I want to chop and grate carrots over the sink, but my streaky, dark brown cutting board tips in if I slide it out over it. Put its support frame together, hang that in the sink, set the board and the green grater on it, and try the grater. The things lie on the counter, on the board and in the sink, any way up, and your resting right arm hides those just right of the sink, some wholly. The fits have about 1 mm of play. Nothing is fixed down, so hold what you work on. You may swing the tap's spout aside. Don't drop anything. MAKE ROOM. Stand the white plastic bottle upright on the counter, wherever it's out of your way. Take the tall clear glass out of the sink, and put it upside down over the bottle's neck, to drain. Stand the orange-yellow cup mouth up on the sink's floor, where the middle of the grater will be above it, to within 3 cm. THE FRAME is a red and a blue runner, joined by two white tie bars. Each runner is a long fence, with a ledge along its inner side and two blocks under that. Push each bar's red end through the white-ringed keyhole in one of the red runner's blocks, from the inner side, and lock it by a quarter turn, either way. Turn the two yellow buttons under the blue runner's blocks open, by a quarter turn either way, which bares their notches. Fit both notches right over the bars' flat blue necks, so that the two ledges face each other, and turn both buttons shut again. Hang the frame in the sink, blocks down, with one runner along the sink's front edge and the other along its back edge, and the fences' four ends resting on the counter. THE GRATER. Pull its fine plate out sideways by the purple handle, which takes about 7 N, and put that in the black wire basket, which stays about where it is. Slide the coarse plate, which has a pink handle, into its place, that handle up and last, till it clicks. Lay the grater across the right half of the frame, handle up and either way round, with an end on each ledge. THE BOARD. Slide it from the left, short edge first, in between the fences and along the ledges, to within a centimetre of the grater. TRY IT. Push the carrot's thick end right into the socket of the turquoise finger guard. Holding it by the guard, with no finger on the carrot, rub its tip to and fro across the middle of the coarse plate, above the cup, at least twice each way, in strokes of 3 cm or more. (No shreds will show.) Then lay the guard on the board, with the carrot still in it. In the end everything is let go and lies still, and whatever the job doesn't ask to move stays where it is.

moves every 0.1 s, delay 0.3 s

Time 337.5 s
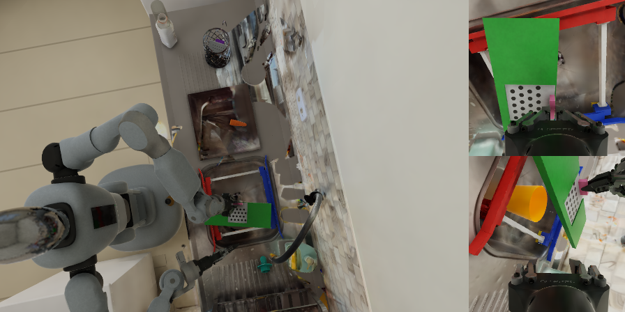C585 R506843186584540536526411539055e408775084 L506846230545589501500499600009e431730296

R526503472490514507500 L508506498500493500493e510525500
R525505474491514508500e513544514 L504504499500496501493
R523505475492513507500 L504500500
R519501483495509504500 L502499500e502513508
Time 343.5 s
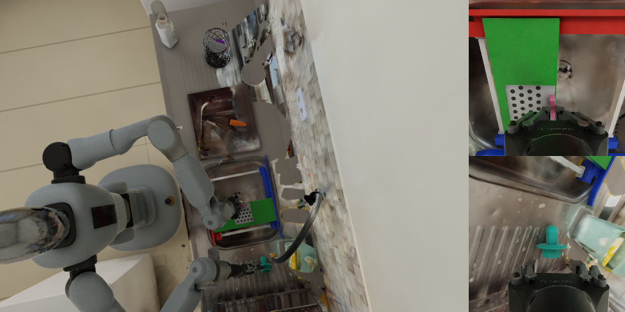C585 R528846161574565484564439547057e423799097 L509861228535594505481502598010e440761298

hold
hold
hold
L498496500
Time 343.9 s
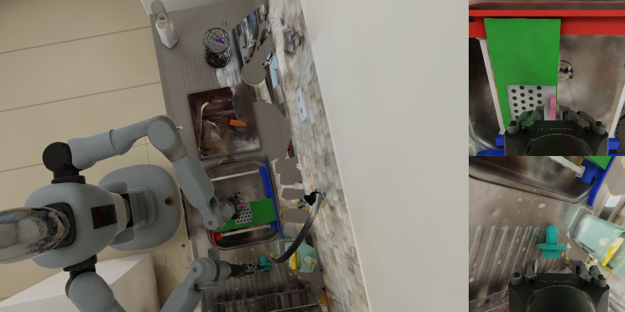C585 R528846161574565484564439547057e423799097 L509861227534594505481502598026e440761298

L496491500
L495484503500498501500
L494480507500497501500
L495484518500494501516
L495489526499492501516
L496494533499490502526
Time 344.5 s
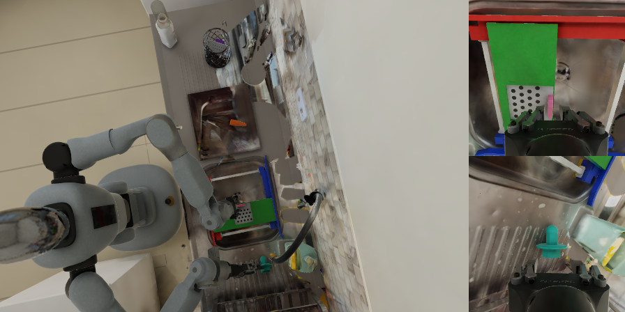C585 R528846161574565484564439547057e423799097 L507857229533594506479501598026e439759300

L496496535499489502518
L497498535499489502527e491489516
L496498535500489502519e490487515
L497497536500489501527
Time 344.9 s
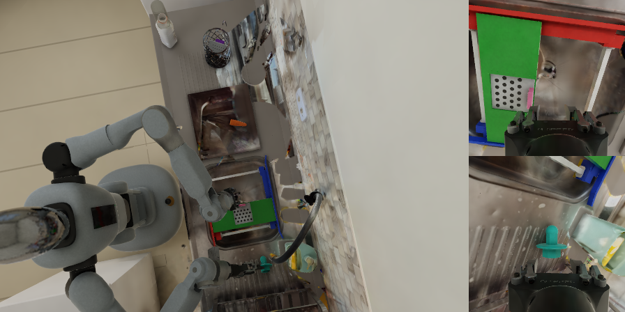C585 R528846161574565484564439547057e423799097 L505854240530595509467502595049e436757307

L496499536500489502518
L496499537499489502526
L497498536499489502518e489487514
L496498538499488502512e488485513
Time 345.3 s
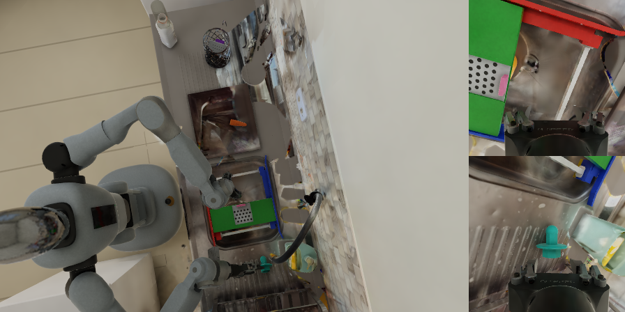C585 R528846161574565484564439547057e423799097 L504853254526596512453501588080e433754313

L498497537500489501500
L497498538500489501500
L496498537500488501500
L496498537499488501500e488490512
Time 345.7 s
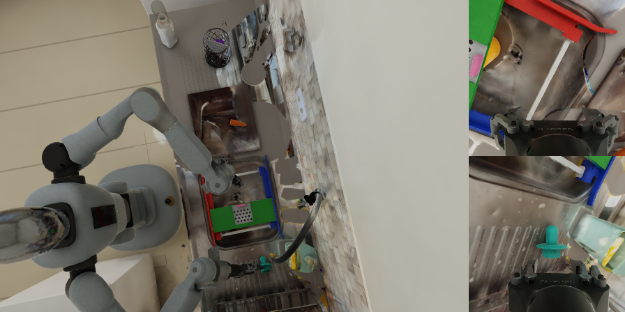C585 R528846161574565484564439547057e423799097 L502853268520597514440501580102e428751320

L496498537499488501500e488488511
L497497539500488500500
L496497538500488501500
L495498537499488501500
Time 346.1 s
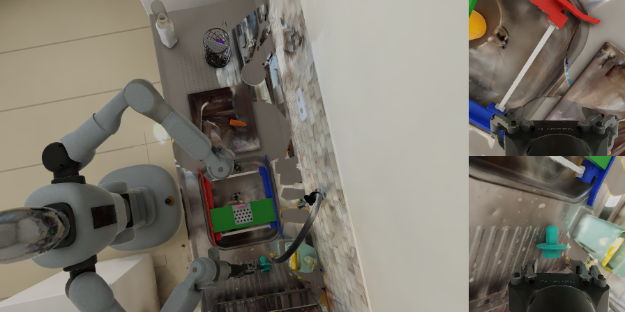C585 R528846161574565484564439547057e423799097 L500853283516597516428500569102e423749326

L497497537499488500500
L496498538499488500500e488490508
L495497537499488500500e489489506
L496496539500488500500
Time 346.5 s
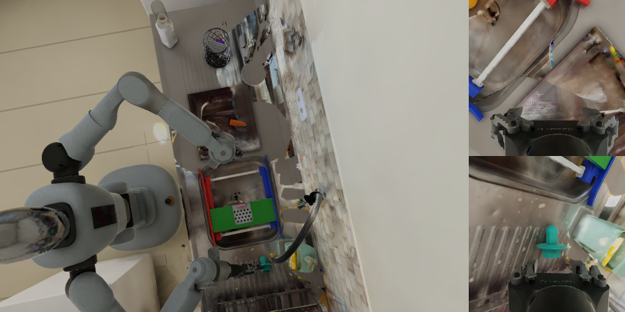C585 R528846161574565484564439547057e423799097 L498852297512598517417500556102e418748331

L495498538500488500500
L495498537500488500500
L494498537499488500500
L494499537499488500500e490495506
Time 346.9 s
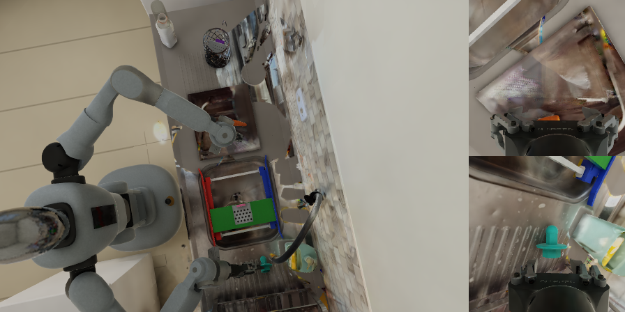C585 R528846161574565484564439547057e423799097 L496852312508598518409500542102e414746335

L493500538500488500500e491494505
L494501538500488500500
L493502537500488500500
L491504537500488500500
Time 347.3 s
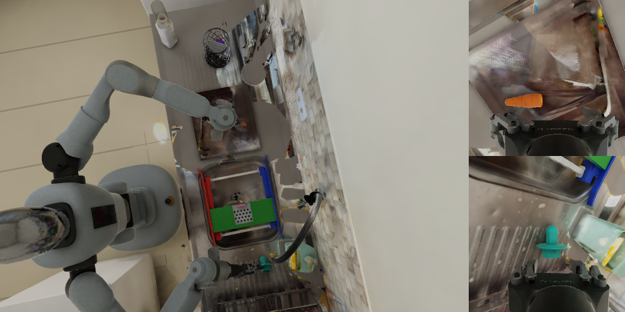C585 R528846161574565484564439547057e423799097 L493852326504598518404499527102e409746339

L490506536500488500500
L490506537500488500500e494500504
L490506536500488500500e495499503
L491504536500488500500
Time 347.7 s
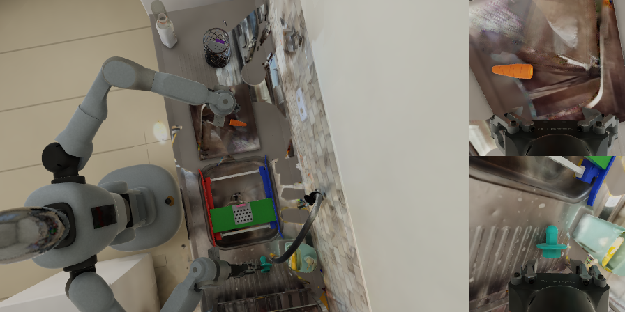C585 R528846161574565484564439547057e423799097 L490853340501598518401499511102e406747342

L492504532500490499500
L494504524500492500500
L495503518500494500500
L496502516500495500500
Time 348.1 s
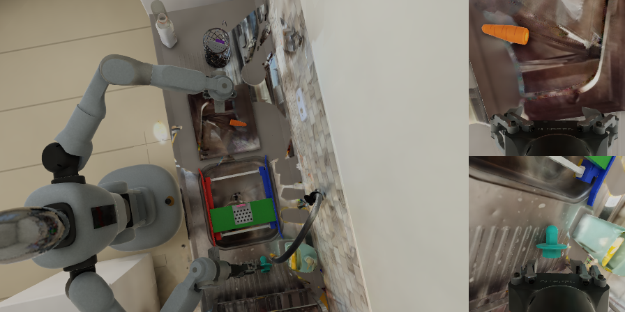C585 R528846161574565484564439547057e423799097 L486856353498598517400499495102e403747344

L496502515500495499500
L496503513501496500500e501496498
L497502510501497500500e503495497
L500500508
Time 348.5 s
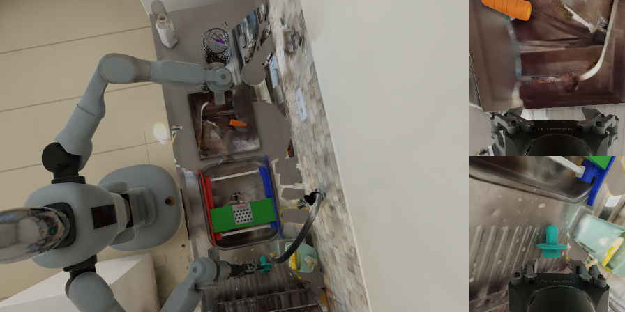C585 R528846161574565484564439547057e423799097 L484857360497599517401499487102e402749345

L501499506500498499500
L500500506
L499501507500497500500
L498501508
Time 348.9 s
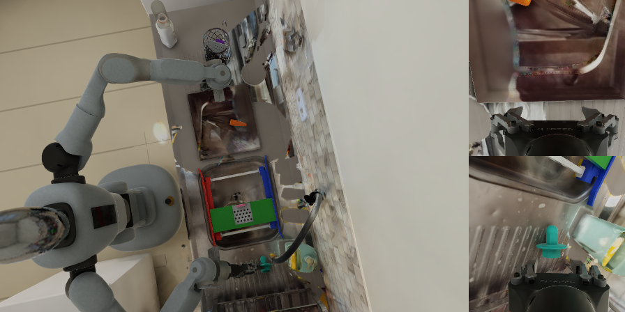C585 R528846161574565484564439547057e423799097 L482858364496598517401499484102e402748345

L499501506
L500500503e501495498
Le502495497
L501498502
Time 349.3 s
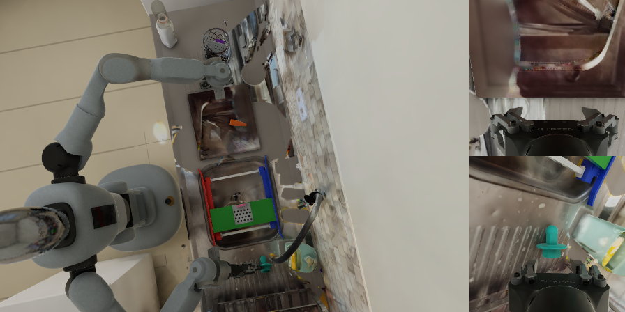C585 R528846161574565484564439547057e423799097 L482859366496598517402499481102e402749345

L502498501
L502498500
L501499500
L501499500
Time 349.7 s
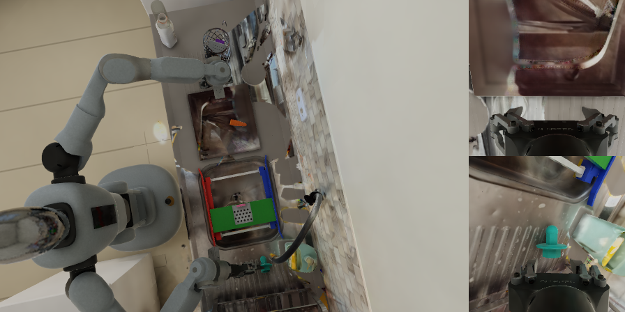C585 R528846161574565484564439547057e423799097 L481859366496598517402499481102e403748344

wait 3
L501504500
L501507500
L500512500
L499513500500499500500
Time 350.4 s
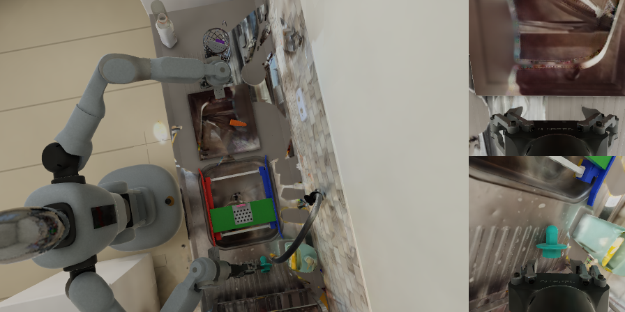C585 R528846161574565484564439547057e423799097 L482859366496598517402499481102e403748344

L499512499
L500509498
L501506494
L502503491
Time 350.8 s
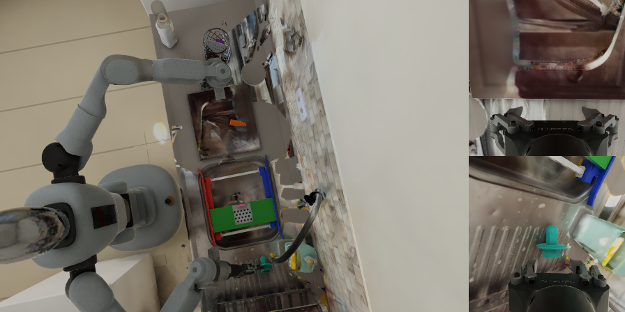C585 R528846161574565484564439547057e423799097 L482863367496598517402500480102e404749344

L502501483
L502501477
L504501472
L506501471
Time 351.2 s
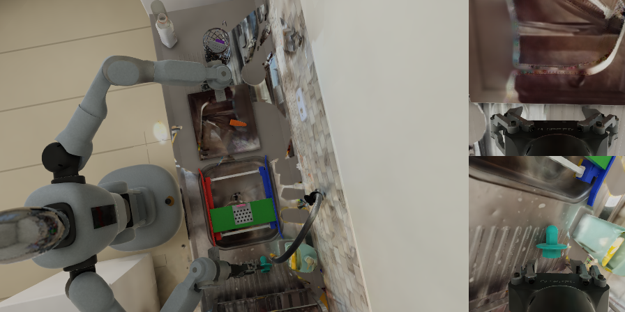C585 R528846161574565484564439547057e423799097 L482864365496598518402500479102e405750344

L506501471
L505502471
L505502471
L505502471
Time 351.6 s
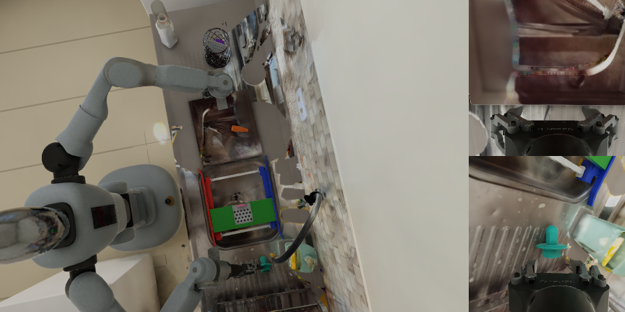C585 R528846161574565484564439547057e423799097 L484864356496598518402500479102e407749342

L504502471
L504502471
L504502471
L504502471
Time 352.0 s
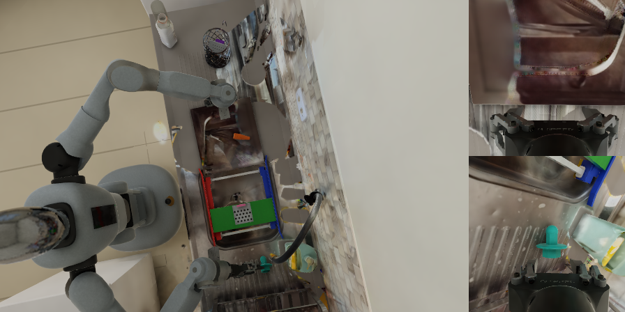C585 R528846161574565484564439547057e423799097 L487864347496598518402500479102e410748339

L503503471
L503503471
L503503471
L503503471e511494487
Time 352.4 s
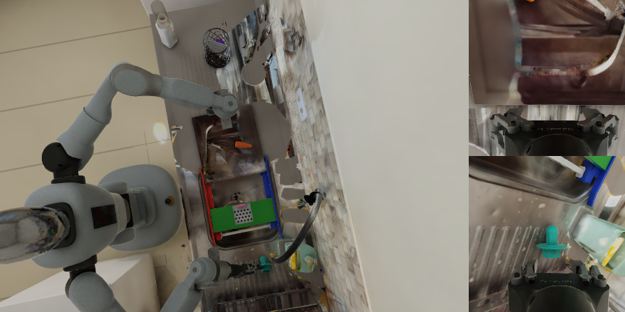C585 R528846161574565484564439547057e423799097 L489864337497598518402500479102e413747336

L503503472e511494486
L503502473
L503501475
L502502476
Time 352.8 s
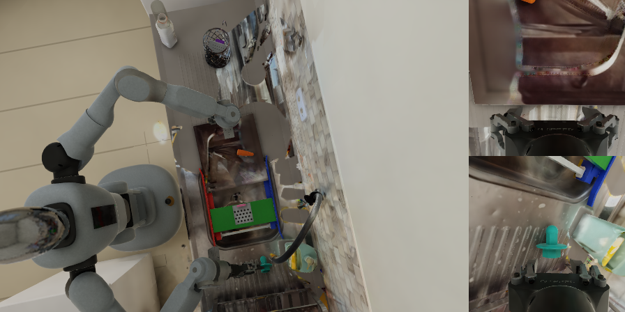C585 R528846161574565484564439547057e423799097 L491864327497598518402500479102e417746332

L501502483
L500503486
L500503486e506493489
L500503488e506491489
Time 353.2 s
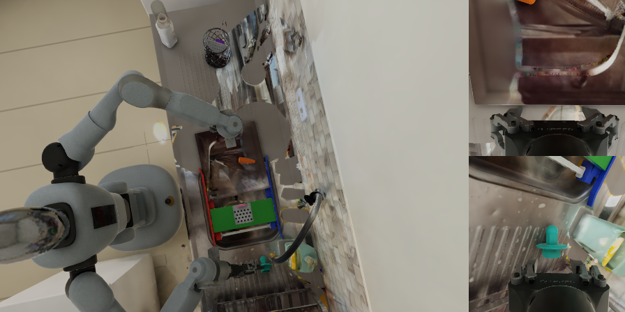C585 R528846161574565484564439547057e423799097 L493864319497598518402500480102e420745328

L500501491
L499500494
L500500493
L500501492
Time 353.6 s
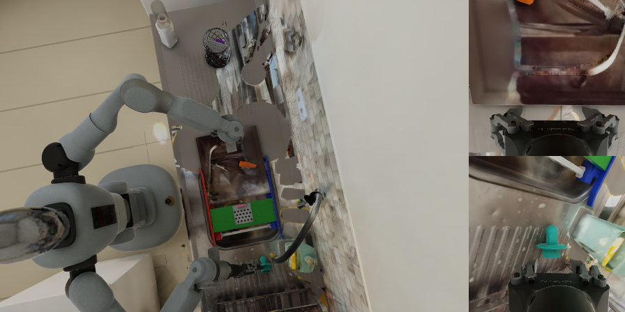C585 R528846161574565484564439547057e423799097 L493865314496598518402500480102e422744325

L500501490e504492490
L500501492e504490489
L500500495
L499501496
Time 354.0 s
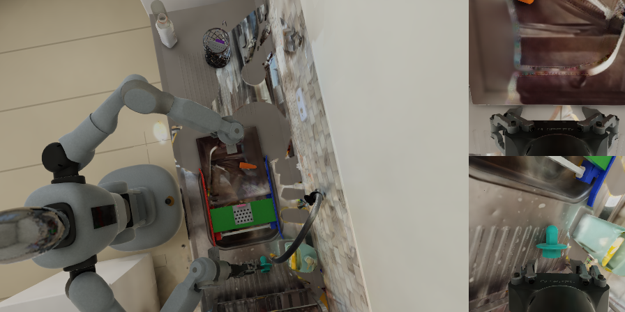C585 R528846161574565484564439547057e423799097 L493864313496598518402500479102e423743324

L499501497
L499501497e501496496
L499501497e501496496
L499500498
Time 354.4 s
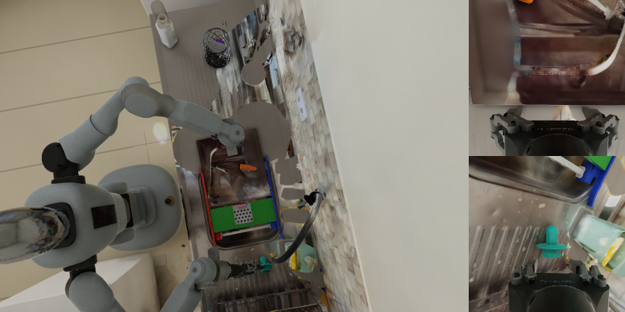C585 R528846161574565484564439547057e423799097 L494864311496598518402500480102e424741321

L499501498
L499501498
hold
hold
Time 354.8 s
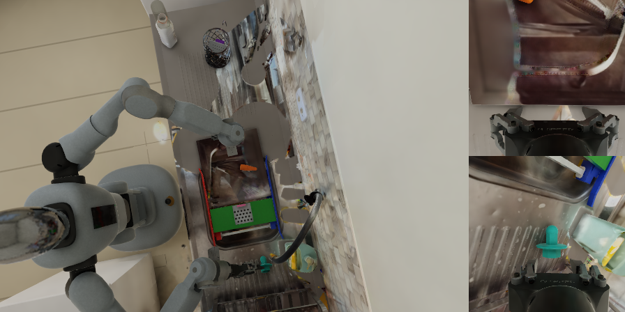C585 R528846161574565484564439547057e423799097 L494864311496598518402500480102e424740320

hold
L500500498
L500500497
L500500496
L500500496
L500501497e503493492
Le502493492
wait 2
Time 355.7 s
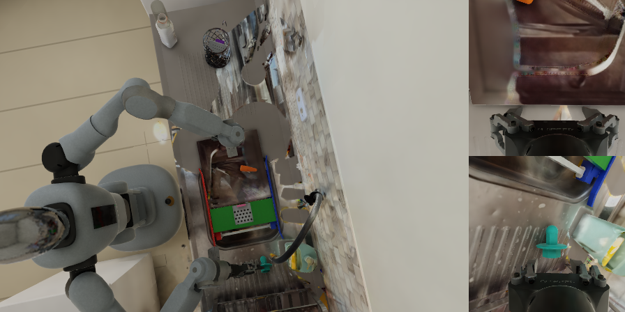C585 R528846161574565484564439547057e423799097 L494865310496598517402500480102e425740319

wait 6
L500495503
L500491505
L500484505500502499500
L499479505
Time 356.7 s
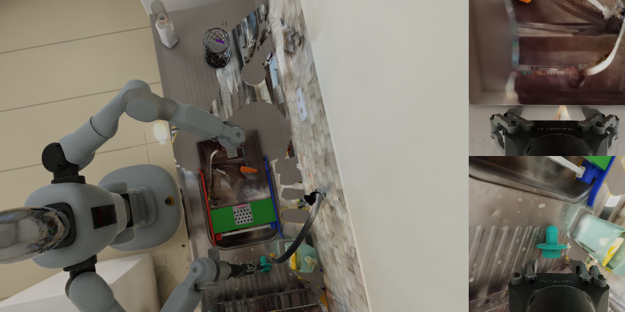C585 R528846161574565484564439547057e423799097 L494865309496598517402499480102e425738317

L501480498501507500489e496481490
L505485492502513500489e500482485
L506492487503517499480
L507496486503519499486
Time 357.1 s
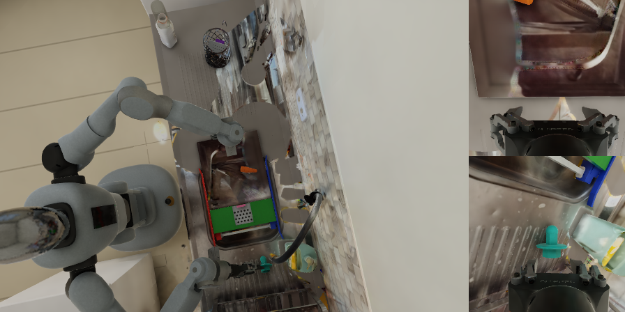C585 R528846161574565484564439547057e423799097 L494858310498598517401500483101e423734317

L506498484502520499479
L507497484502520499486
L507497484503520499479
L508497483503520499486
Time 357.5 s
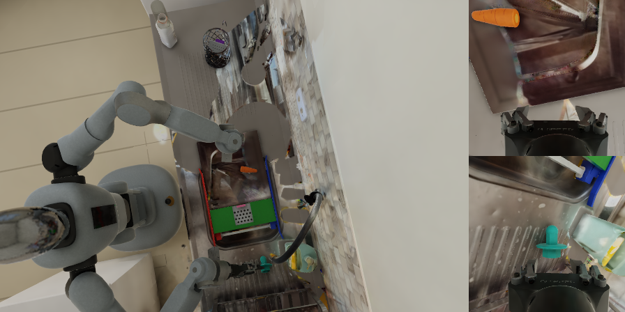C585 R528846161574565484564439547057e423799097 L497855305504598521400502508080e423729312

L507497483502520499479e500500501
L508497484502520499486e499502504
L507498482502519499491
L507499482502519499500
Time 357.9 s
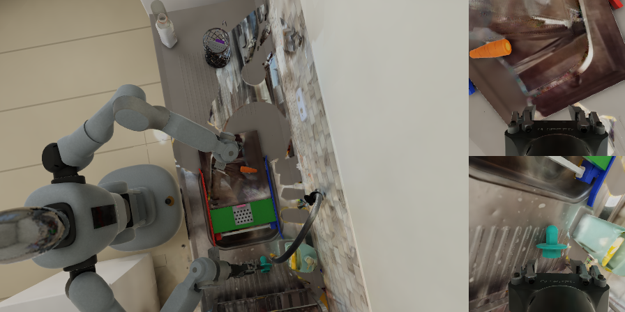C585 R528846161574565484564439547057e423799097 L501853298512597522407503537056e424727309

L507497482502520499500
L508496484503520499500e499501503
L508497484503520499500e500503505
L507499482502519500500
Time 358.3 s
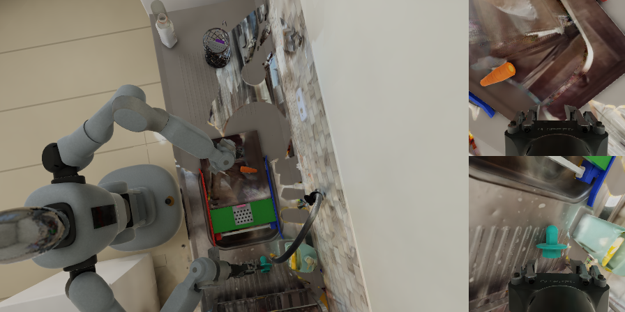C585 R528846161574565484564439547057e423799097 L504852291520596521421503561045e423726309

L506499483502519499500
L508497483502520499500
L507497483502520499500e499503506
L508497484503520499500e500506508
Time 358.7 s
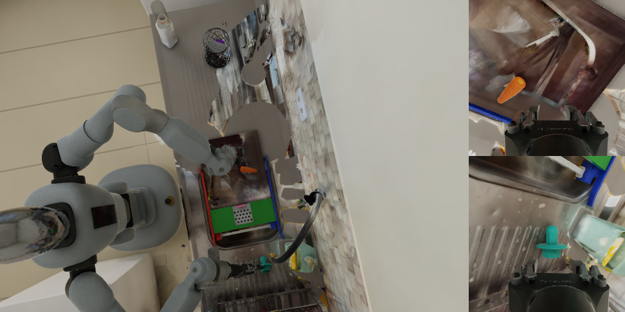C585 R528846161574565484564439547057e423799097 L508851285527595518442501581045e423726309

L506498483502519499500
L507498483502519499500
L507498485502519499500
L508497486502516499500
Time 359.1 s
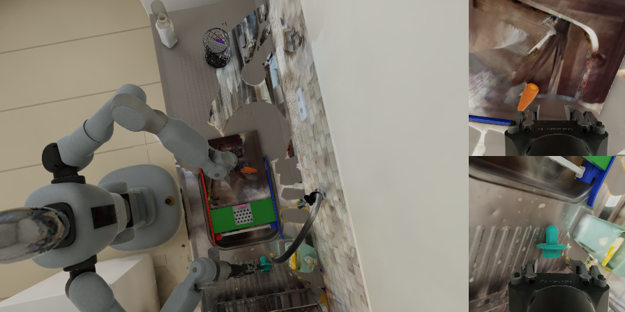C585 R528846161574565484564439547057e423799097 L511849278533593513468498595045e423726309

L505498490501511500500e500507507
L505498492501510499500e500508509
L505498495500508499500
L504499495500507500500
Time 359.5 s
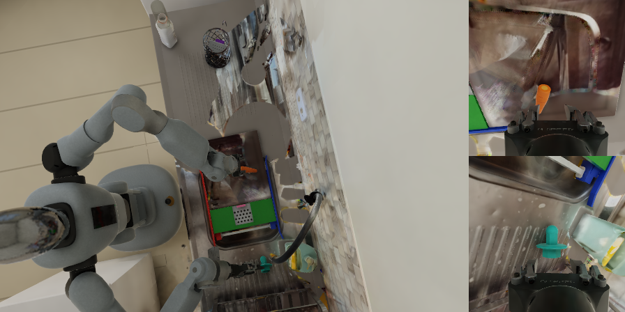C585 R528846161574565484564439547057e423799097 L513849271536593507493496600045e423727309

L504499495501506500500
L504499497501505499500
L504499495501506499500
L503499495501506499500
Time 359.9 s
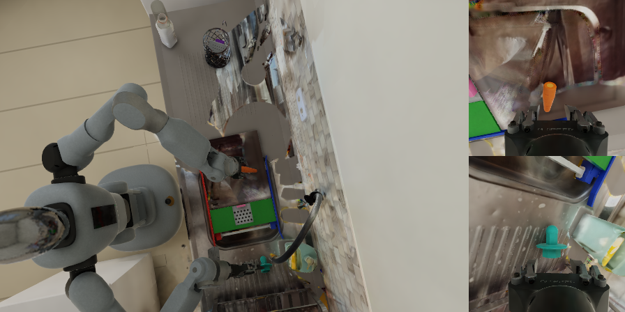C585 R528846161574565484564439547057e423799097 L514848269537593503505495600045e423728311

L502499497500504500500
hold
hold
hold
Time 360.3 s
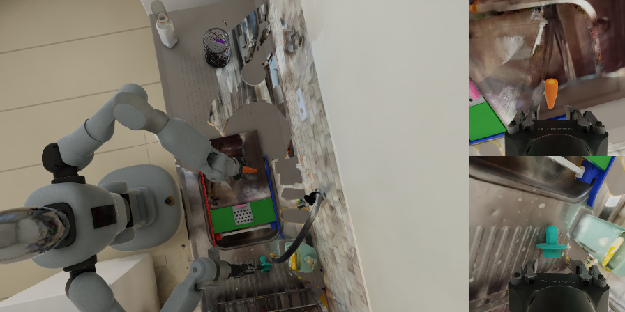C585 R528846161574565484564439547057e423799097 L515847267538592501512493599045e423728311

hold
R503503500 L502504501
R505506499500501501500 L503507501
R509512498 L504513502
R511514497500501500500 L505516502
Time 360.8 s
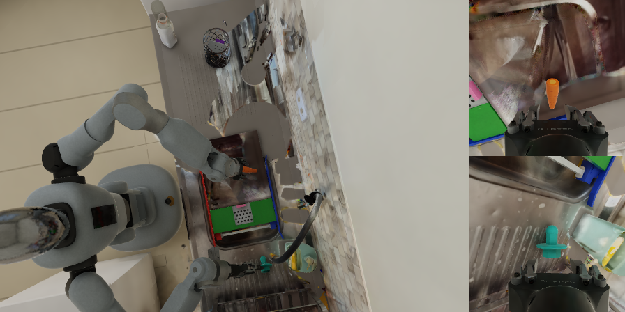C585 R529846161574565484564439547057e424799097 L516848267538592501513494599045e424729311

R507511497e498515506 L503513502
R505510497e497516506 L503510501
R506509498 L505509500
R507507498 L504509500
